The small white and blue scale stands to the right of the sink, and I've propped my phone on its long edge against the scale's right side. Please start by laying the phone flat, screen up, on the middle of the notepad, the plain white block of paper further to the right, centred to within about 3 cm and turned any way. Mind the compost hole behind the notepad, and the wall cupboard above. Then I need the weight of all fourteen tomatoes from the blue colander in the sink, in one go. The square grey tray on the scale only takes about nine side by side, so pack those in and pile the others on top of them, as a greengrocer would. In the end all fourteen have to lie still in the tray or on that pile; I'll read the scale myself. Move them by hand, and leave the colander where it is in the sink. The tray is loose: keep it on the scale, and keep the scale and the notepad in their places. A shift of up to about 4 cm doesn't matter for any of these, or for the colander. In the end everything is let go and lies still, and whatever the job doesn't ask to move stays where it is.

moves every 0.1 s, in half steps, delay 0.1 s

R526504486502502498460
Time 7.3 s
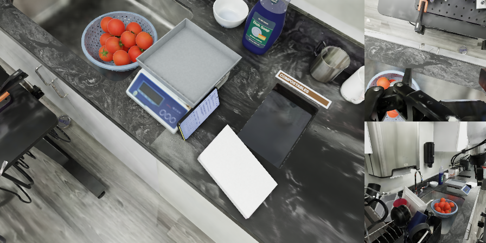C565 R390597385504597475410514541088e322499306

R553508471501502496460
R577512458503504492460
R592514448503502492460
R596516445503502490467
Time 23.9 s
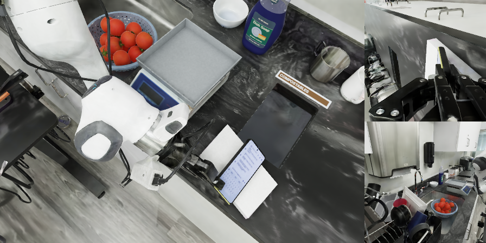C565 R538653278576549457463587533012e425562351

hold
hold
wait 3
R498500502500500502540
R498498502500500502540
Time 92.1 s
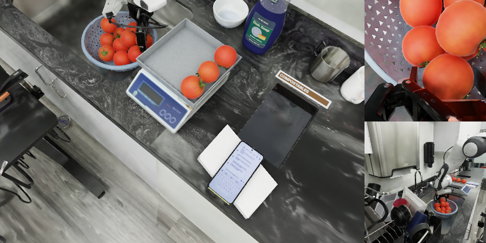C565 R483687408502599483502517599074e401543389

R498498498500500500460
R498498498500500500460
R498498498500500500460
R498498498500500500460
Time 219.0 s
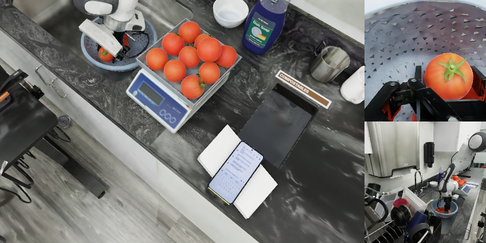C565 R448699403466594497419473553062e410540375

R498498498500500500460
R498498498500500500460
R498498498500500500460
hold
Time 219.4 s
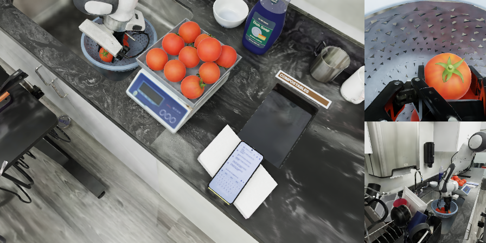C565 R448699403466594497419473553058e410540375

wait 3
R510466499
R522432501
R539398493500500498490
R548370484500502498490
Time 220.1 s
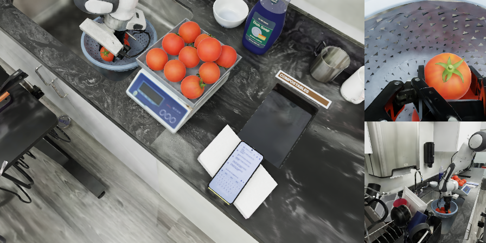C565 R450697403467594497419473553058e410539374

R556356462499502496490
R559352444501504496490
R557354430501504494490
R558358422501506494490
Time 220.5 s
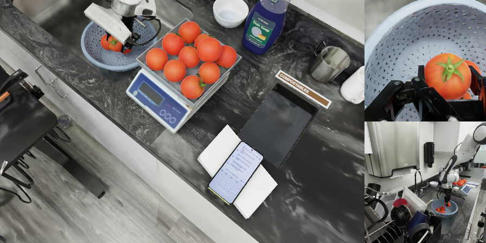C565 R461679401471596500419476554058e406529370

R556360420499504494490
R556362420499504492490
R556362422499504492490
R555364424499504492490
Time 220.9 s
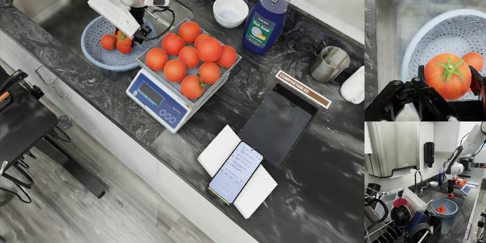C565 R473661391477597503421479557058e402519362

R556366422499504492490
R560368421497504492490
R568372420497504492490
R578378417499504490490
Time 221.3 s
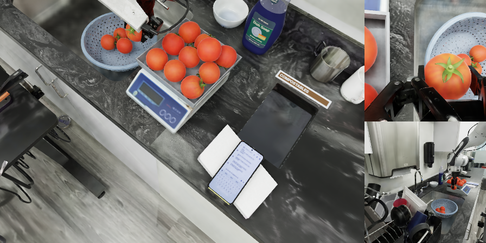C565 R483643381483598506422483560058e397511356

R577398423499504492490
R573418426497502494490
R568434431496502497490
R548454451
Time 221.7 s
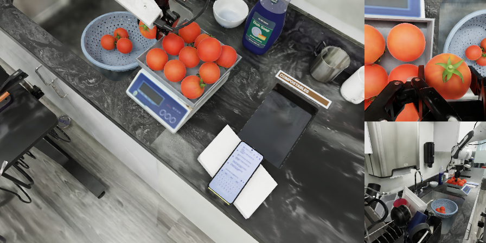C565 R493630372489599508423486562058e395508351

R552466451496500499490
R561476446496500499490
R574480434496502497490
R561486444
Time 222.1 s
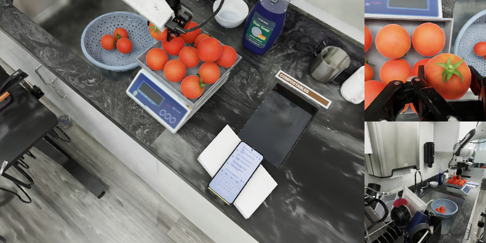C565 R501623364493599509423489563058e397509348

R567494443496502501490
R571498444498502500490
R581500439498502498490
R568500451
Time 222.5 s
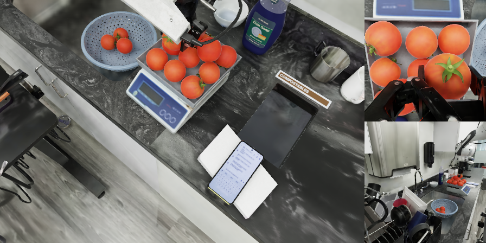C565 R508622357496600508424491564058e400511347

R561516458500502500490
R552528467
R549534471500502500490
R538526481
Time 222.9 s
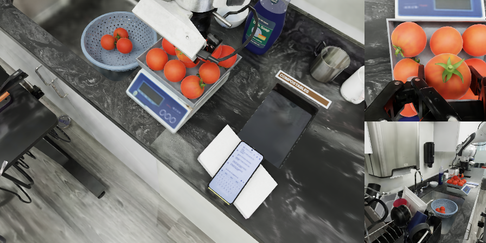C565 R517624349498600508424493565058e405517345

R531526488
R526526495
R522524497
R520524497
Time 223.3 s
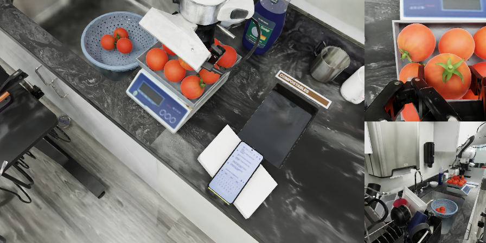C565 R519629348498600508425493566058e408520345

R518518498
R518516498
R518514498
R518516498
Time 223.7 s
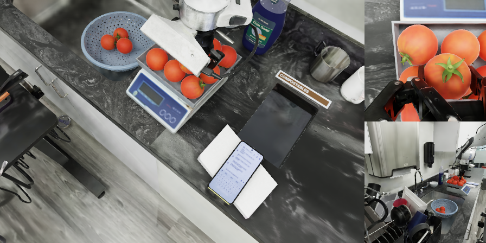C565 R519632347497600508425493566058e409521345

R518516498
R516514498
R514512498
R512510498
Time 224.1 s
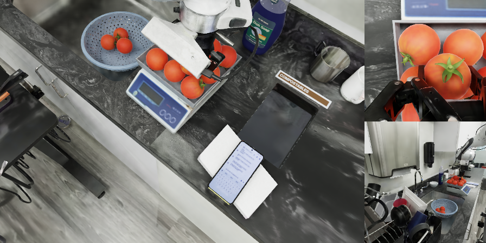C565 R520633347498600508425493566058e410522345

R512510498
R512510498
R510508499
R508506497
R505502495
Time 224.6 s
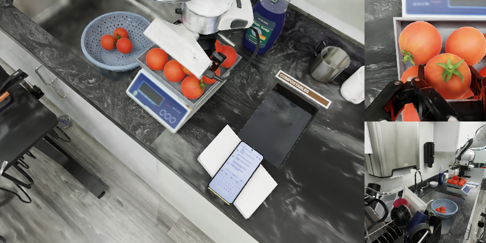C565 R521634348498600508425493565058e411523345

R501500494
R501500494
R501500494
R499500496
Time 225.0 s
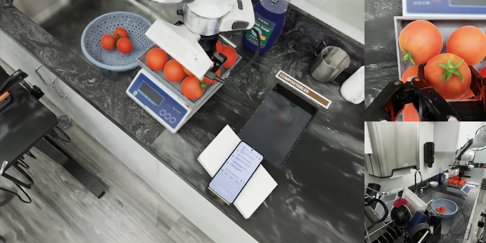C565 R521635348498600509425493565058e411524345

R499500496
hold
hold
R499500496500500500520
R500500498500500500520
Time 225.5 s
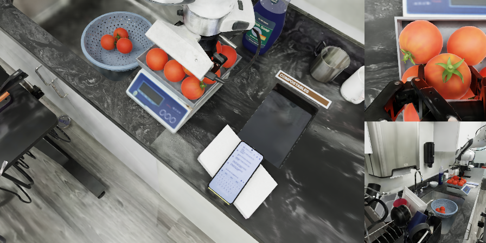C565 R521635348498600509425493566058e411524345

R500500498500500500520
R500498500500500500513
R499496506
R499494510
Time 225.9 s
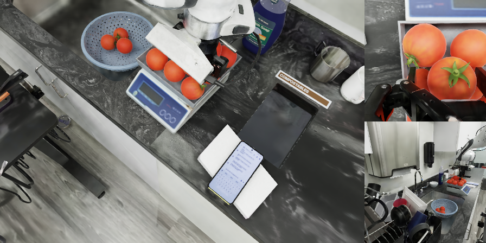C565 R521635346498600509425493566078e412524344

R497494510
R497496508
R495496505
R494496503
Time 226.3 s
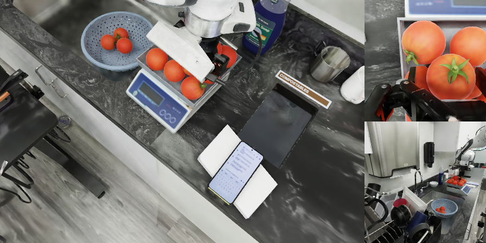C565 R522635347498600509425493566078e412524344

R496496501
R496496499
R494464499
R494432499
R476422519498490500500
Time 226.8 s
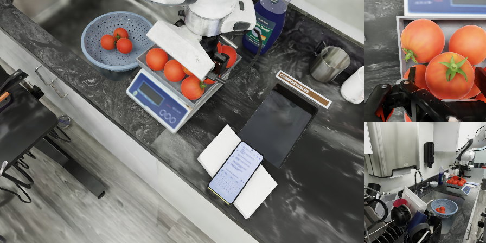C565 R522634348498600509425493566078e411524345

R457424538498478500500
R455448538498480500500
R438474549498474500500
R426494554498470500500
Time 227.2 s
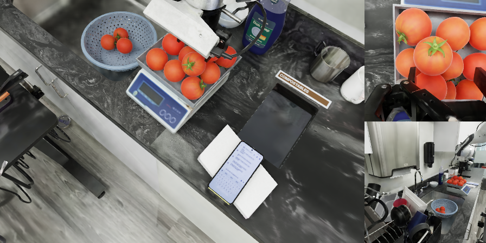C565 R520623353498600509420494559078e407519346

R423502557498468500500
R422508563498468498500
R422510565497466496500
R422512563497466494500
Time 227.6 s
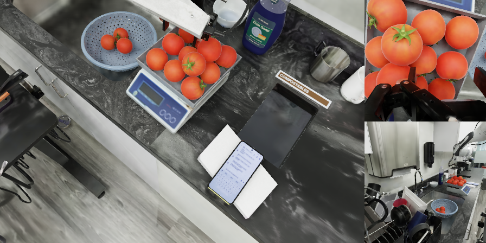C565 R511624362496600507412493546078e402514348

R421520561497466494500
R423528559499466494500
R428530552499468494500
R430538550499466494500
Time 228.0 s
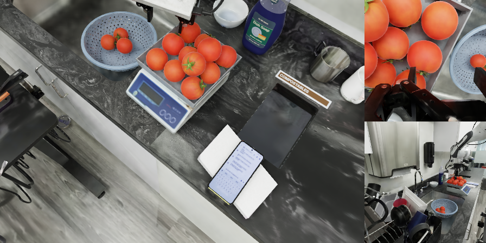C565 R502627373496600506405494530078e398511351

R432542549499462494500
R444534538499468494500
R446538537499466494500
R447542539499464494500
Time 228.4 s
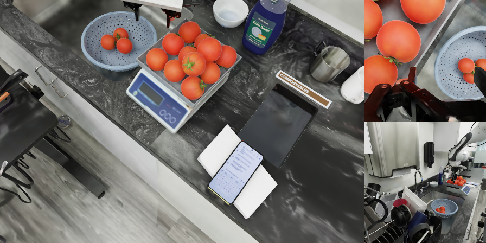C565 R494633381496600505401495515078e396509353

R450540535499466494500
R449546539499466494500
R449552541499466494500
R451556541499466494500
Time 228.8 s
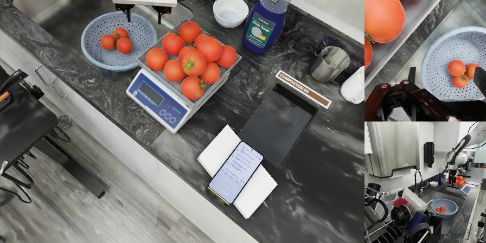C565 R487640388496600504400496496078e395509355

R451564545497466494500
R452570547497466494500
R456570546499466494500
R456572546499466496500
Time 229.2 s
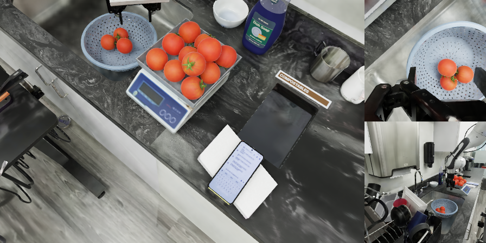C565 R481647395497600502402497481078e395510357

R456574546499464496500
R459570544499466496500
R458572546499466494500
R458570548499466494500
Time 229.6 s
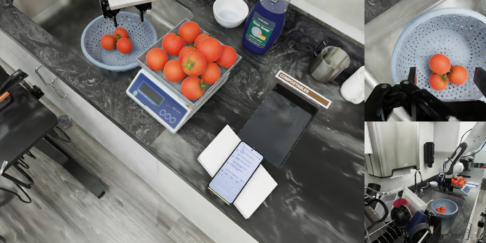C565 R474656402497600501407498465078e397513361

R459566544499468494500
R470552532501476496500
R479548523501482496500
R488544514501486496500
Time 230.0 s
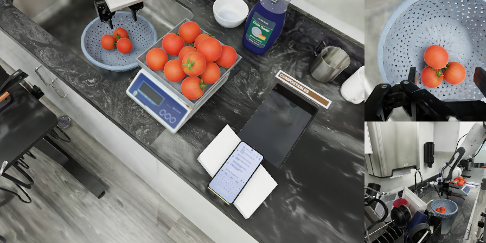C565 R467666410498600500414499450078e399518366

R491542509501488496500
R491540509502490498500
R493536511502492498500
R495532511502492498500
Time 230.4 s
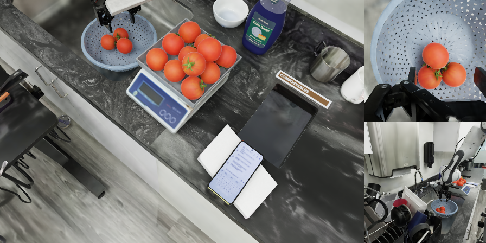C565 R465671411499600500417499445078e401520367

R497528510502494498500
R500526512501494496500
R500526512501494496500
R502524512501494496500
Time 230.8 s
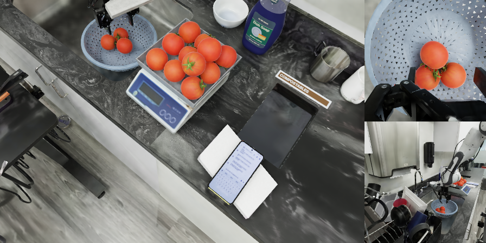C565 R464674412498600500418499443078e402522368

R503520510
R507516507
R509512505
R509510505
